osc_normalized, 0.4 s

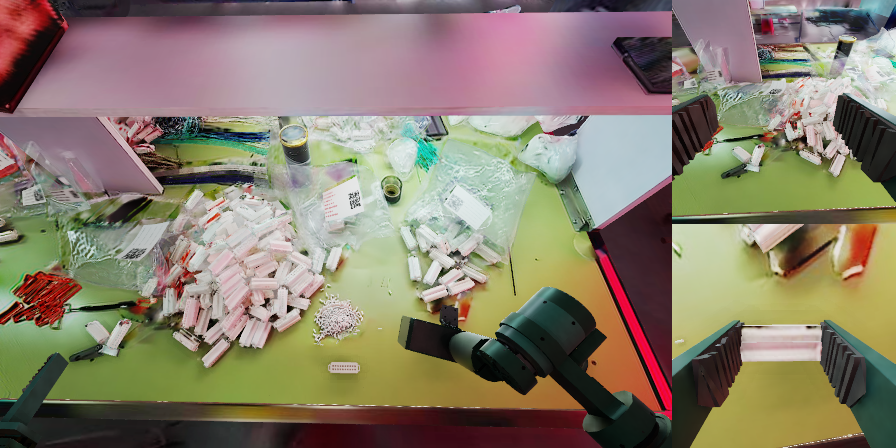R 440 -88 38, 27 -4 -96, -23 -97 -2, 50. L 356 465 262, 92 -2 -38, -2 -100 -2, 80. Camera 324 83 658, 50 2 -87, 2 -100 -2

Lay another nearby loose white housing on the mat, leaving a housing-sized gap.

[-0.242, -0.053, 0.009, -0.026, 0.004, -0.487, 0.82, 0.000, 0.000, 0.000, 0.000, 0.000, 0.000, -1.00]
